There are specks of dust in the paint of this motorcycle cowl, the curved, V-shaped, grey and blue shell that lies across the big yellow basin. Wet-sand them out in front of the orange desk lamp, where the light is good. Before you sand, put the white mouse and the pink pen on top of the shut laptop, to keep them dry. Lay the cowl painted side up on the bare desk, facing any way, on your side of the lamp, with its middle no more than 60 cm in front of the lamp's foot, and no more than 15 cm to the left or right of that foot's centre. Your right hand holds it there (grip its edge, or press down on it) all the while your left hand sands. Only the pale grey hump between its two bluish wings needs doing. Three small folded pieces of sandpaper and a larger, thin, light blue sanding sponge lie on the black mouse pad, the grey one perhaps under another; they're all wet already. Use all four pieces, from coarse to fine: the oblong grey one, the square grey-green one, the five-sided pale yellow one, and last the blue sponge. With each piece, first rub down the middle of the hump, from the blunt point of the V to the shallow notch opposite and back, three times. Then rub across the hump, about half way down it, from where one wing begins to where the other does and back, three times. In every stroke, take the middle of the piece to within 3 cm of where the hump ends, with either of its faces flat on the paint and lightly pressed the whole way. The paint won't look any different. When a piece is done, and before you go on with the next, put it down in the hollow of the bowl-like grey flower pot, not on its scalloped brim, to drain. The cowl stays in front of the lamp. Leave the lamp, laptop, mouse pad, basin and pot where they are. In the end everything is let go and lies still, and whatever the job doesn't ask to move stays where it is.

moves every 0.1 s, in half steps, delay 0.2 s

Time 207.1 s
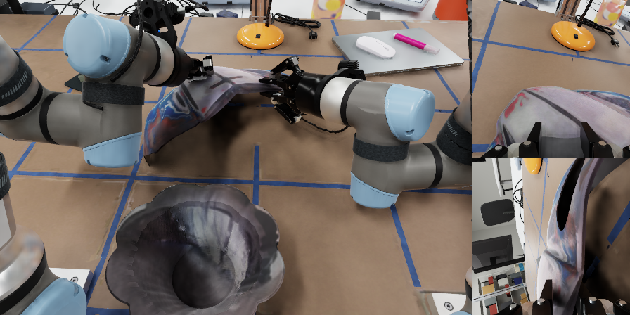C547 R517599390439534571513593466022 L484596397531559575594472482039

R502504500 L479506486
R502504498 L481506488500500496490
R502504498 L481506488
R502504498 L483506489500500496490
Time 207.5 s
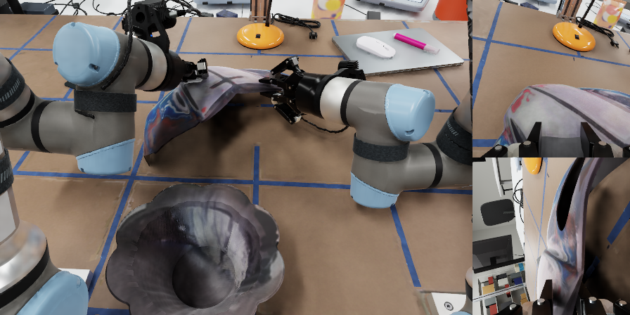C547 R517599390439534571513593466022 L482596396533557575594470482039

R502504500 L485508489
R502504500 L485508489
R502504500 L487506491
R502504500 L489506491
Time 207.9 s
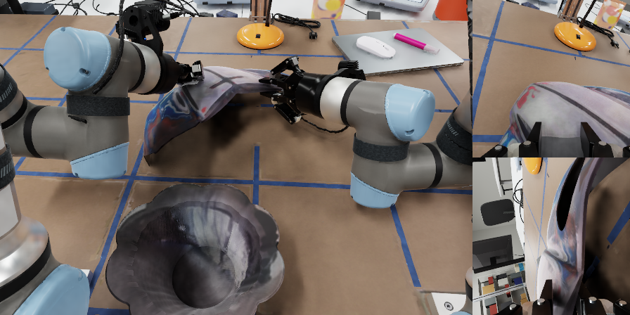C547 R517599390439534571513593466022 L480597395533557575593469482039

R502504500 L489506491
R502504498 L491506493
R502504498 L491506493
R502504498 L491506493500502498490
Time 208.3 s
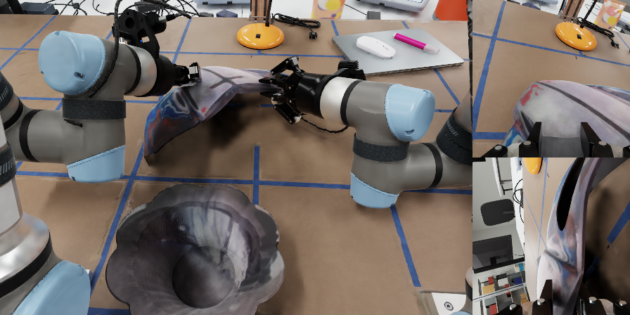C547 R517599390439534571513593466022 L479597394534556575593469482039

R502504500 L491506493
R502504500 L491506493
R502504500 L492504495
R502504500 L492504495
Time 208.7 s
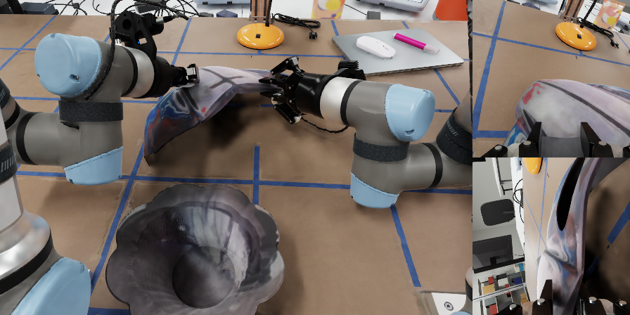C547 R517599390439534571513593466022 L478597393534556575593468481039

R502504498 L492504495
R502504498 L492504495
R502504498 L492504495
R502504500 L494504495
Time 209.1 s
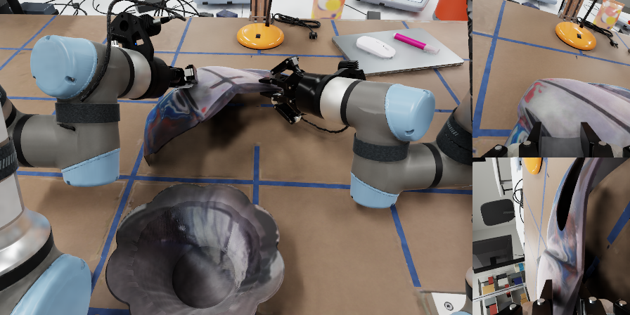C547 R517599390439534571513593466022 L477598393535556575593468481039

R502504500 L496504496
R502504500 L496504496
R502504500 L498504496
R502504498 L498502496
